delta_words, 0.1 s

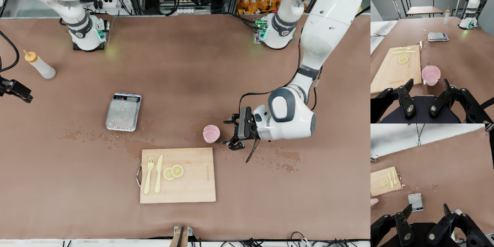R -522 597 300, -3 100 -2, -97 -2 23, 85. L 148 911 279, -72 68 12, 16 0 99, 85. Camera 1036, -2 94 33, 100 2 0

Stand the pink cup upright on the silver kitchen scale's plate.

L left 4 down 14 away 2 tipaway 0
